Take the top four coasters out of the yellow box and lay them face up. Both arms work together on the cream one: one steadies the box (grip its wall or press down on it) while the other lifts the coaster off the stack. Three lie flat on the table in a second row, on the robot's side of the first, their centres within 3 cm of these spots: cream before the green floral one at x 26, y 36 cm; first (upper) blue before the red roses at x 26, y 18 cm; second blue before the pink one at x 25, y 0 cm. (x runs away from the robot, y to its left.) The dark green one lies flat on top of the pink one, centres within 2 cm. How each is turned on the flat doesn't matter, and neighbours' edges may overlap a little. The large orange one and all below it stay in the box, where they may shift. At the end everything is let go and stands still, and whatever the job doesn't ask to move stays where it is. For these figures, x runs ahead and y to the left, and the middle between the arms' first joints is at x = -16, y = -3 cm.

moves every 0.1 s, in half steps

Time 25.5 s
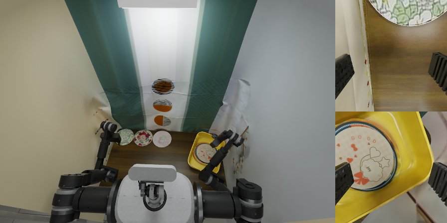C550 R596778396499595530577482561080e566772326 L385796404499600499600501495080e379776337

L508502506e502500502
L533504522504504496500e506496508
R500496502 L570512539508510492500e517494511
L609516553509514488500e527492519
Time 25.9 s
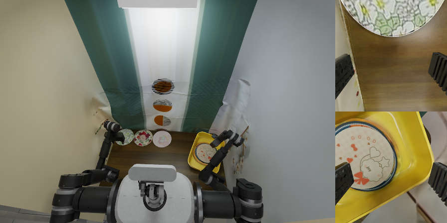C550 R596778396499595530577482561080e566772326 L395799409504600502600497491080e382775338

L645520561511514483500e537488524
L679520561511516479500e545484528
L709518552511518477500e554482529
L732514539511518473500e558478529
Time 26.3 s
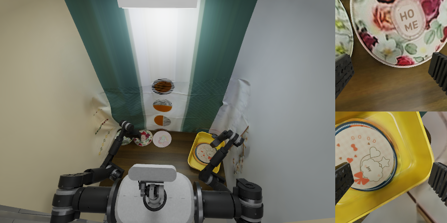C550 R596778396499595530577482561080e566772326 L435804421521597509596482480080e392772343

L749510520511518471500e561476529
L754504500509518472500e565472529
L755498479505516470500e569468529
L747494464503512470500e569464527
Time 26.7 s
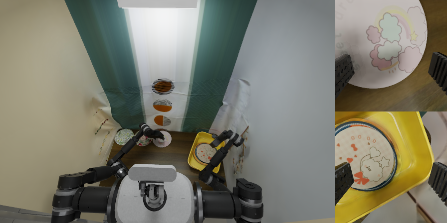C550 R596778396499595530577482561080e566772326 L488806420543589510587461469080e405767348

L732490451501512472500e567462525
L711490440499510474500e565460523
L687488437499506476500e563462517
L661488438497506480500e557462513
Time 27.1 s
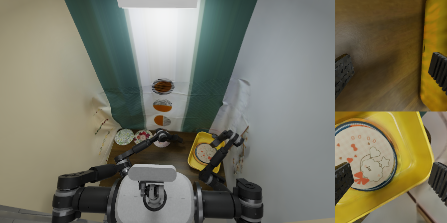C550 R596778396499595530577482561080e566772326 L531804407561579507576445466080e418760352

L633488441497504484500e553464511
L608488453499502486500e543468510
L582492462499502488500e532474506
L557494475500502492500e524480505
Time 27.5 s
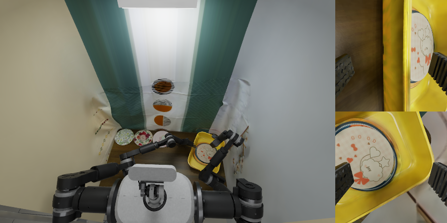C550 R596778396499595530577482561080e566772326 L551803398568573505570437467080e426754353

L531494486e514488503
L510496496e504494502
hold
L498498504
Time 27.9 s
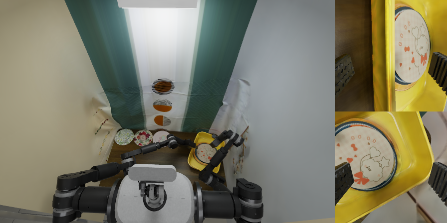C550 R596778396499595530577482561080e566772326 L555802396569572504569436466080e428753353

L498498504
L498498504
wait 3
R500500500500500500480 L498500502500498498460
R500500500500500500480 L496502502500498498460
R500500500500500500491 L496504500500500500465
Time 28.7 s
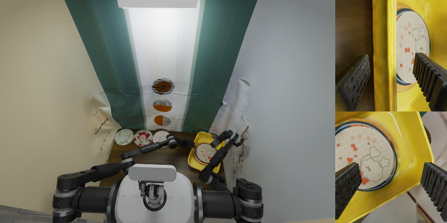C550 R596778396499595530577482561063e566772326 L555802396570572504569435467042e428753353

Re530510495 L496502502500500500484e507514484
Re536512494 L496502502500498500492e507514484
R506502500 L502500498498498498467
L502500498500500498468
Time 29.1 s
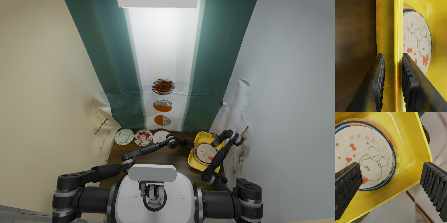C550 R597777396499595530577481560062e569773326 L554803397569572505569435467015e428755351

L500500500500500500485
L500500500498500500487
L500498500500500500487
L500500500500500500487
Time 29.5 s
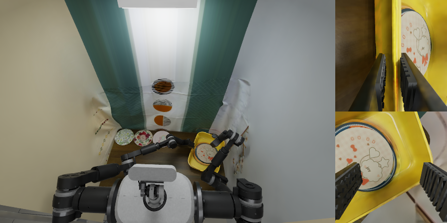C550 R596777396499595531577481561062e570773326 L554803397570572505569435466013e429755351

hold
L500504502
L500504500
Re516504497
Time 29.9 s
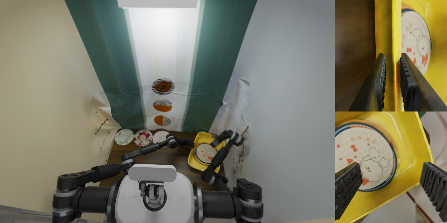C550 R596777396499595531577482561062e570774326 L555803397570571504568435466013e429755351

Re516504497
R504500500
hold
hold
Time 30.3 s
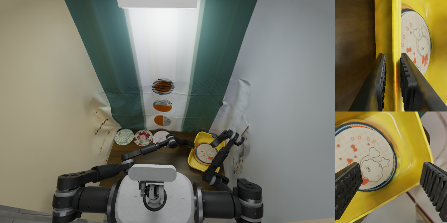C550 R596777396499595531577481561062e572774325 L555803397570571504568435466013e429755351

hold
R498504496498502500500e504502496
R493518482492510504500e501508488
R486536465486520507500e501514476
R481554449480530507500e500522464
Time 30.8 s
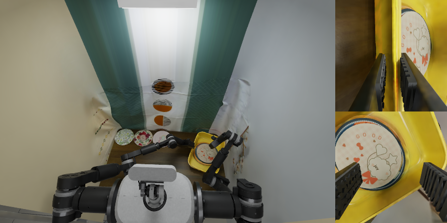C550 R594782391498597524584488552062e572776322 L555803397570571504568435466013e429755351

R477564435474536507500e500526454
R474570423470540507500e500526450
R474570415470542505500e501526444
R474568411470544501500e501526442
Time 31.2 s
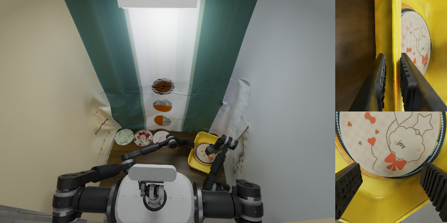C550 R588796375498600504597501524062e572781312 L555803397570571504568435466013e429755351

R476562411470542497500e501522444
R478554417472538497500e500518450
R482542429476532497500e500516456
R485530445482524495500e500512466
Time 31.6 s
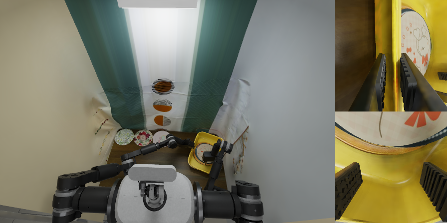C550 R584806360499599486600501497062e572785303 L555803397570571504568435466013e429755351

R492518466490514496500e501506478
R497508486e502504490
hold
hold
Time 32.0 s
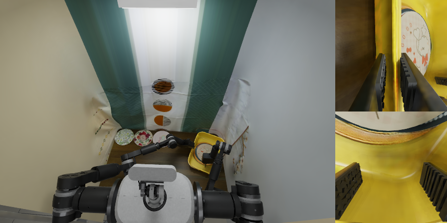C550 R584807357499599483600500493062e572785301 L555803397570571504568435466013e429755351

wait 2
R500506508e500500502
R501518520e500498508
R501520522e500498508
R499510512e500498506
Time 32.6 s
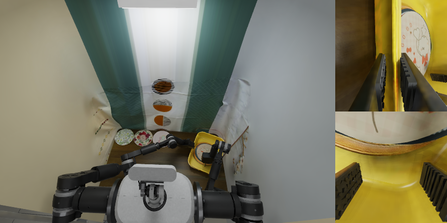C550 R584810359499598482600500493062e572785301 L555803397570571504568435466013e429755351

R500502504
hold
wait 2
R496504508
R495510516
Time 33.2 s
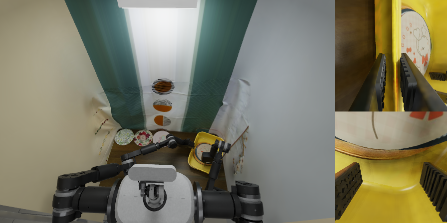C550 R584811361499598482600500492062e572785302 L555803397570571504568435466013e429755351

R495510516
R499506514
R501502514
R499500514
